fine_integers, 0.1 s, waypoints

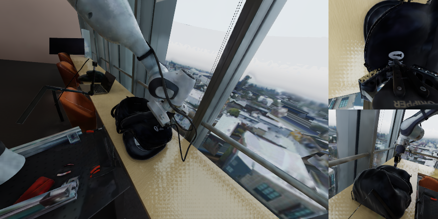R 612 -116 152, -1 24 -97, -6 97 24, 0. Camera 315 -433 522, 60 63 -49, 78 -58 21
61204,-11627,15233,888,-31121,-3756,45

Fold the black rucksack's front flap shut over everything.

61237,-12139,13593,873,-31125,-3518,6
